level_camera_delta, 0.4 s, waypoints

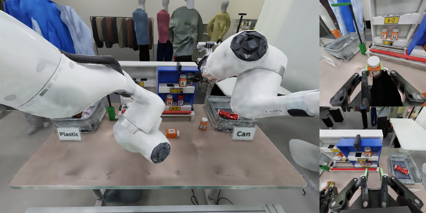R 177 248 587, -3 58 81, 100 -4 6, 42. L -126 448 547, -41 34 84, 90 -1 44, 39. Camera 561, 1 55 83, 100 -2 0

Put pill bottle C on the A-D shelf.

R425451553532511505499 L483396549500486500462
